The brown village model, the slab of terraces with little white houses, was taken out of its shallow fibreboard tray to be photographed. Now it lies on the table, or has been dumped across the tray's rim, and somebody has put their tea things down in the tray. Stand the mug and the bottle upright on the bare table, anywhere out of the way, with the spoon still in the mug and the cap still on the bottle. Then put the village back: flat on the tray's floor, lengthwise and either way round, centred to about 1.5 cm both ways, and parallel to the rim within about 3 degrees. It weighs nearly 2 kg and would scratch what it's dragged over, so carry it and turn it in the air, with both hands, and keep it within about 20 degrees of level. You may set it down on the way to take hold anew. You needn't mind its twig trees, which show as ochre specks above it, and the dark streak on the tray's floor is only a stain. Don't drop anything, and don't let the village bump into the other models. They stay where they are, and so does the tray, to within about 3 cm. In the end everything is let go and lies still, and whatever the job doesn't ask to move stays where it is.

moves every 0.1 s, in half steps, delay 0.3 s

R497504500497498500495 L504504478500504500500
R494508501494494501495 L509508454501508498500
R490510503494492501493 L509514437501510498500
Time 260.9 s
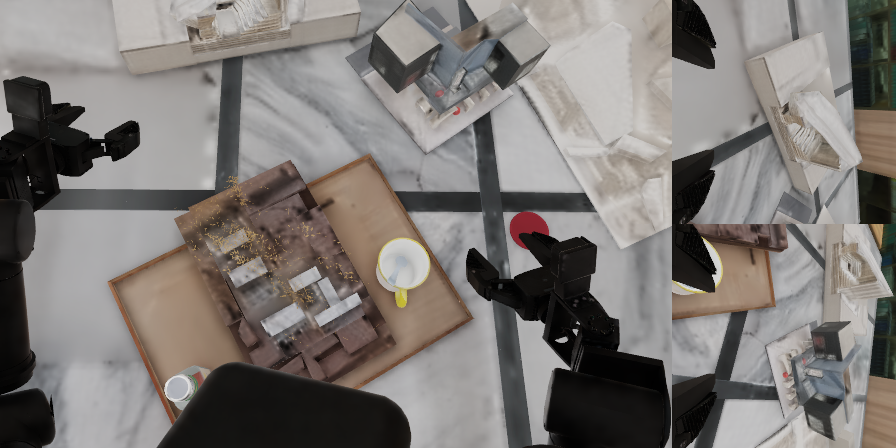C572 R579696306476560577595499530083e583681185 L417694359524556579596498473082e405677233

R490512503494494501494 L508518432501512498500
R488514503493494502493 L507518430503512500500
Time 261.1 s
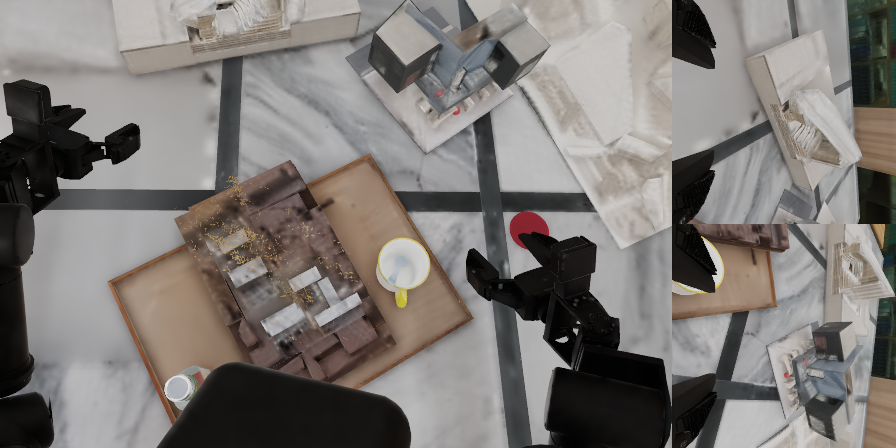C572 R579697306476561576595499531081e584681186 L418694356526556579596498471082e404677231

R488512503493492502495 L506518432503510500500
R489512502494492501493e528490513 L510518430501512498500
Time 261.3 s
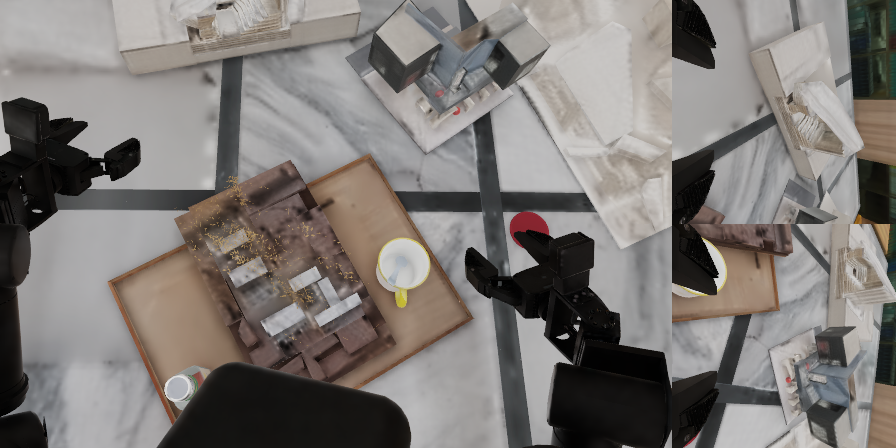C572 R578698307474562574594500534077e586680187 L419695350529555578594497467082e403678224

R489512502494492501495 L510518430501512498500
R494512501493492500493 L507518430500510500500
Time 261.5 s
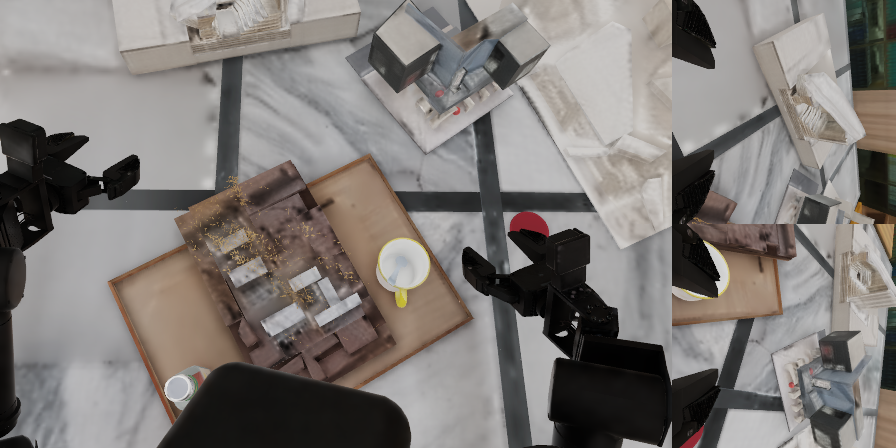C572 R577699307472564572593501536073e588680188 L420696343533554578593498462082e402679217

R492512501492492501495 L508518429500510500500
R490512503493494502493 L508516432501512498500
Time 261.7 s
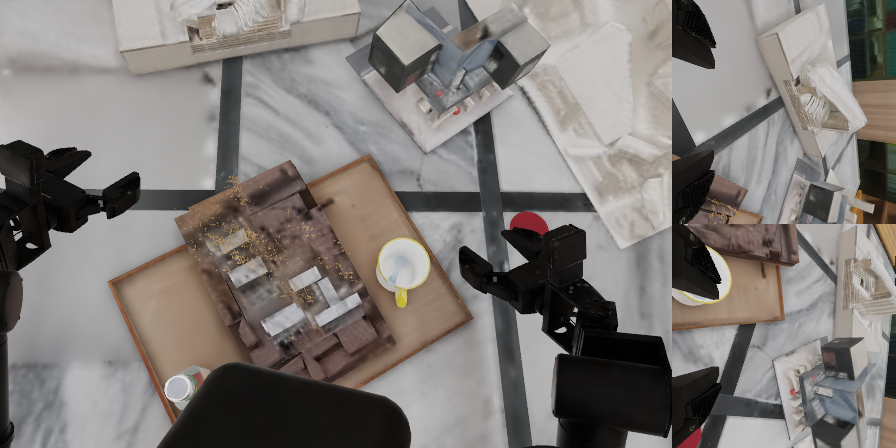C572 R576700307469565569592502539070e591679190 L422697336537553577591497458082e401679209

R488512503494494501495 L508518432501512498500
R489512502494492501493 L510518430501510498500
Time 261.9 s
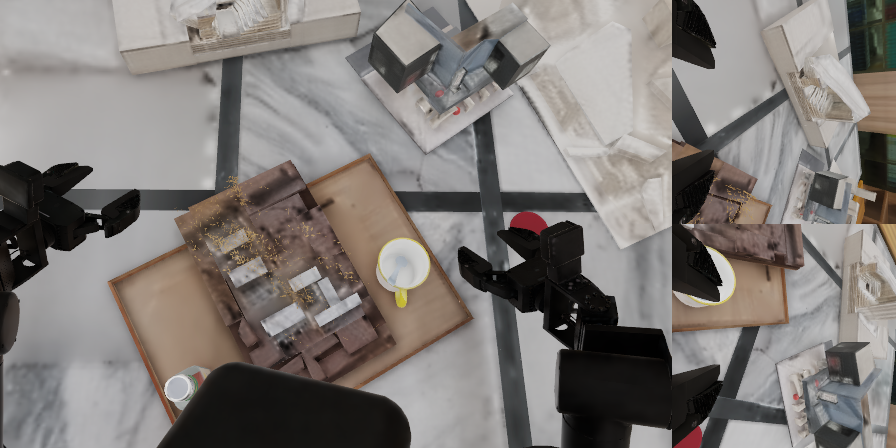C572 R575702307467567567591504541066e593678191 L423699330540552575589497455082e400678202

R489512502493492502495 L510518430501510498500
R490512503493492502493 L508518429500512500500
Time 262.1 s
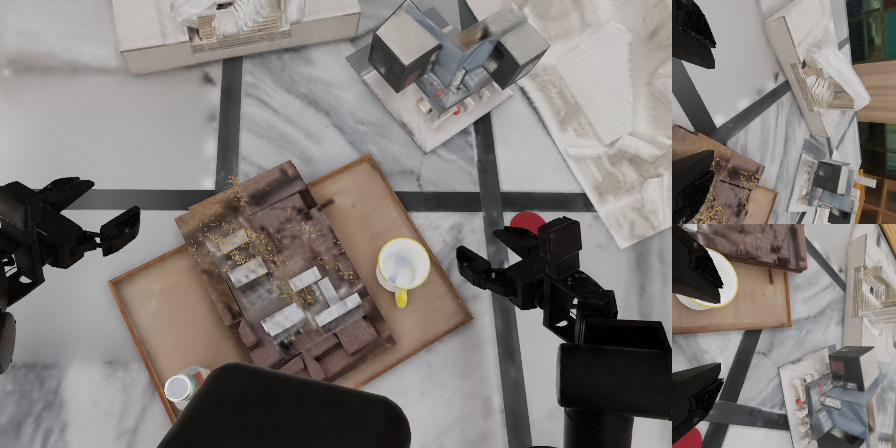C572 R574703307466568565590505543063e595678193 L424700323544551574587497451082e400677195

R489512502493492500495 L507518430500512500500
R490512503493492500493 L508516432501510498500
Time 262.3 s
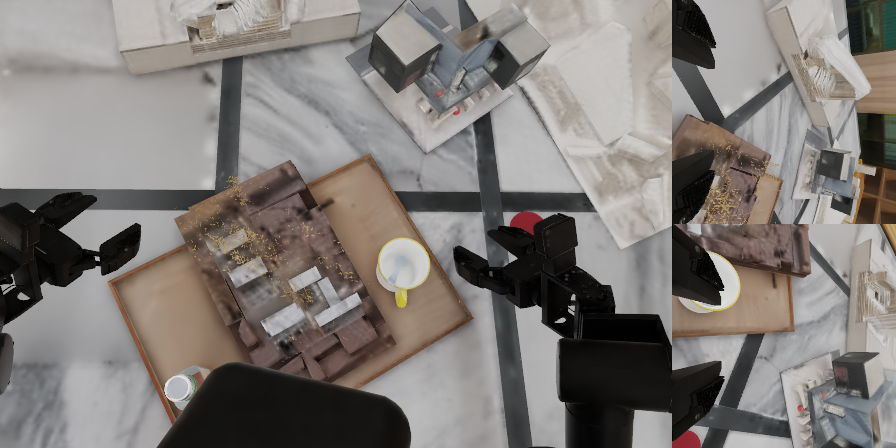C572 R573704307463569562589506545059e596677194 L425701316547550573585497447082e401675188

R488512503493492502495 L508518432501510498500
R490512503493494502493 L508518429500512500500
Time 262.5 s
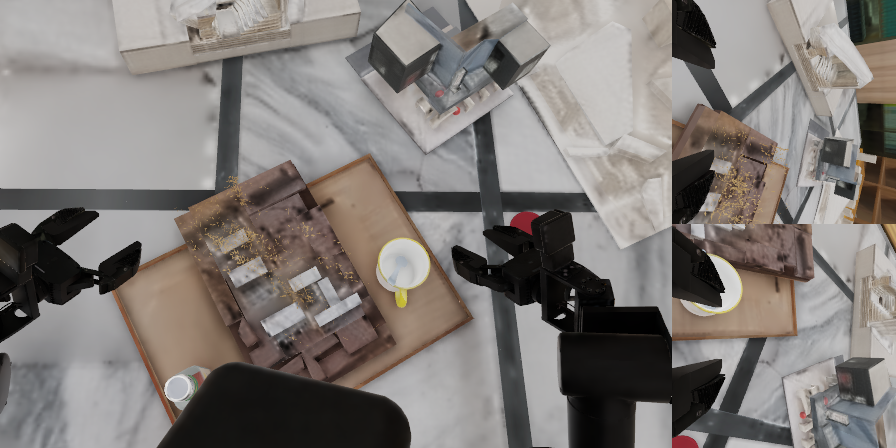C572 R572705307462571559588508548056e598676196 L426702309551549571582497443082e402673181

R489512502494494501495 L508516429500512500500
R489512502494492501493e524484518 L508516432501510498500
